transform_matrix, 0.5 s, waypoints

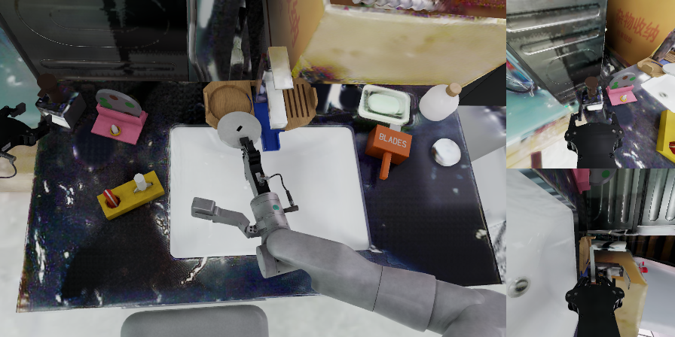R 505 -113 214, 96 19 -22, 22 4 97, 9. L 553 301 255, 78 -37 -50, -43 -90 -1, 50. Camera 161 -5 1012, 34 -14 -93, -7 -99 13
right matrix: -0.197 0.220 0.956 0.505 0.980 0.042 0.192 -0.113 0.002 0.975 -0.224 0.214; gripper: 0.009
left matrix: 0.445 -0.432 0.785 0.553 -0.224 -0.902 -0.369 0.301 0.867 -0.012 -0.498 0.255; gripper: 0.050

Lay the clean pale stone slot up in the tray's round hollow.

right matrix: -0.196 0.218 0.956 0.533 0.981 0.043 0.191 -0.109 0.000 0.975 -0.223 0.204; gripper: 0.000
left matrix: 0.445 -0.431 0.785 0.554 -0.224 -0.902 -0.368 0.302 0.867 -0.012 -0.498 0.254
